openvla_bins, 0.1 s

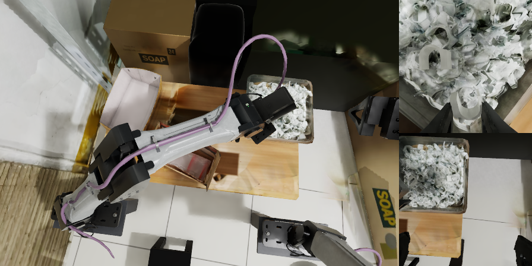R 355 -36 413, 3 -21 98, 100 8 -1, 90. L 179 -26 638, 38 2 93, 57 78 -25, 24. Camera 701, 0 -26 -97

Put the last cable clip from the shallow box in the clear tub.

128 128 128 128 128 128 255 129 128 130 129 128 127 57
